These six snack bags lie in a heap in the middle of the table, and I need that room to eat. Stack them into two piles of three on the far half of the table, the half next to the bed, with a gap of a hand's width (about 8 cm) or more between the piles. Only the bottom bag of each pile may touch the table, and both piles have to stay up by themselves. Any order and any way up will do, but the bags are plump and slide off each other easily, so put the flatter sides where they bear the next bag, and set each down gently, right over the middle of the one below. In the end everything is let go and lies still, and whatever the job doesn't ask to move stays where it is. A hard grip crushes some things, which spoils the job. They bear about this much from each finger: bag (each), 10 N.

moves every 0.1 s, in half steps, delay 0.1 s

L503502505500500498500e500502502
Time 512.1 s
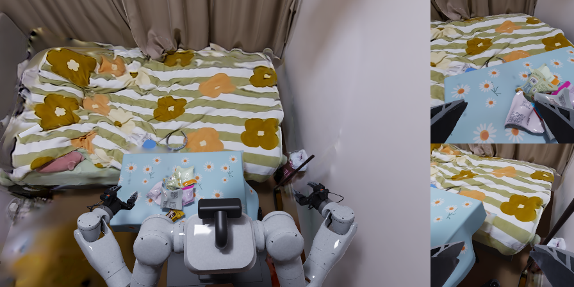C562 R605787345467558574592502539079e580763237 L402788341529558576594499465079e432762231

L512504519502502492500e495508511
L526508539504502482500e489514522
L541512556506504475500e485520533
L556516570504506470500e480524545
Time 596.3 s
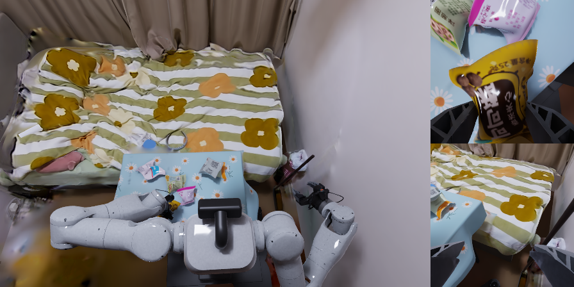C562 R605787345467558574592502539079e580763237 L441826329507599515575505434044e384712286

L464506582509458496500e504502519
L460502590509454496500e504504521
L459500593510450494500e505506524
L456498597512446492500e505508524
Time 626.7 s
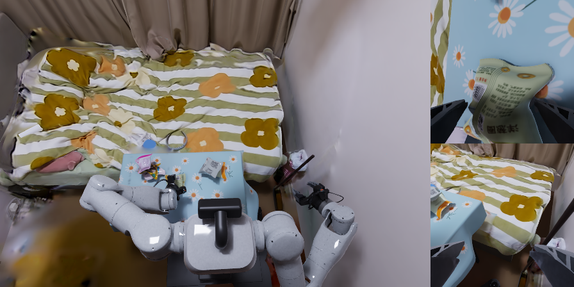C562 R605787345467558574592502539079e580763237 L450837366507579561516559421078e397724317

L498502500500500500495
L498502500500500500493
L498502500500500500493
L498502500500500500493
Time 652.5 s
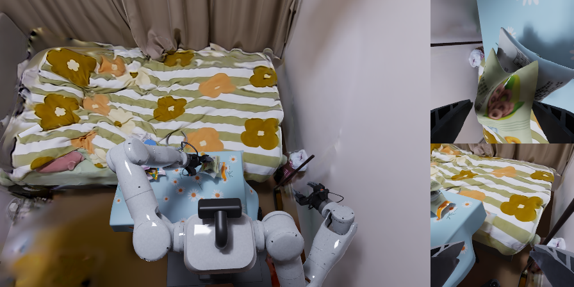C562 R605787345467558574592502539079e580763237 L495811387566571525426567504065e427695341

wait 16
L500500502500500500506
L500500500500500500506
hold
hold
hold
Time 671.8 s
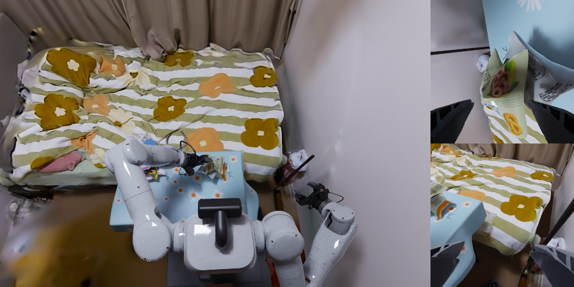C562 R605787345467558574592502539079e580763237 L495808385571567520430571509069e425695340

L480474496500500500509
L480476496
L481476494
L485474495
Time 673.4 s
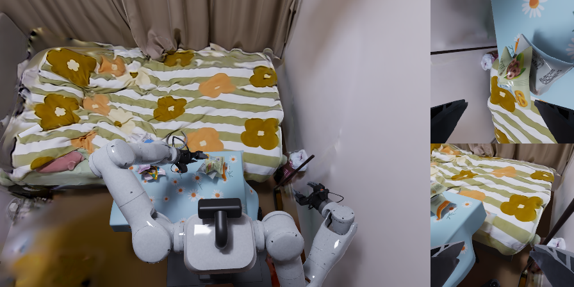C562 R605787345467558574592502539079e580763237 L488794384571567520430571509078e419684333

hold
hold
hold
hold
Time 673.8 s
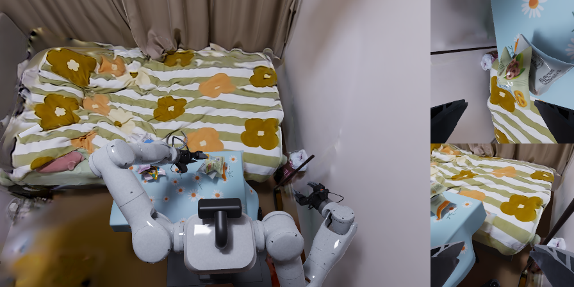C562 R605787345467558574592502539079e580763237 L488794384571567520430571509078e419684333

hold
hold
hold
hold
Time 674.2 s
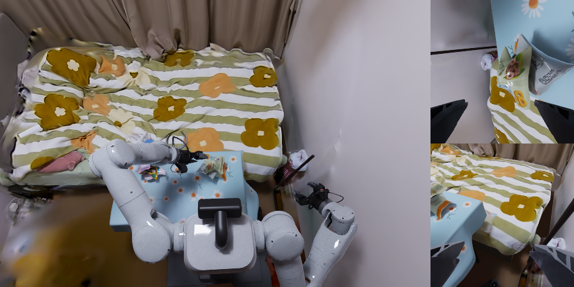C562 R605787345467558574592502539079e580763237 L488794384571567520430571509078e419684333

hold
hold
hold
hold
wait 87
done
